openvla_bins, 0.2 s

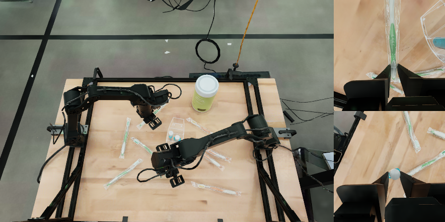R -12 258 924, -35 52 78, -40 -83 38, 22. L -100 40 1040, -1 45 89, 62 70 -35, 13. Camera 1035, -2 -42 -91

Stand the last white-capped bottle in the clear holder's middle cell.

128 128 128 129 128 128 0 128 136 153 119 113 125 0
